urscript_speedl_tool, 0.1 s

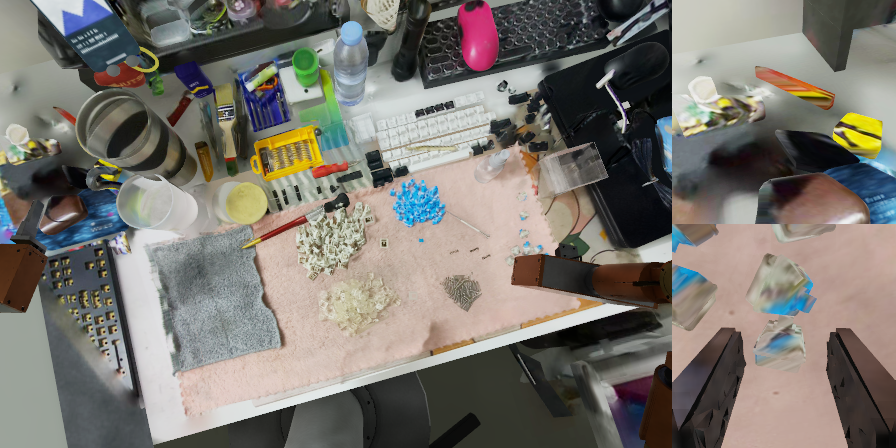R 331 678 0, 0 100 1, 98 1 -19, 25. L -506 565 105, 1 36 93, 100 3 -2, 84. Camera 694, -2 99 14, 100 2 0

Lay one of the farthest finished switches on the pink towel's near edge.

speedl(in_tool([0.006, -0.005, -0.010, 0.00, 0.00, 0.00]), a=5) # right
rq_move(251) # right
speedl(in_tool([0.000, 0.000, 0.000, 0.00, 0.00, 0.00]), a=5) # left
rq_move(1) # left
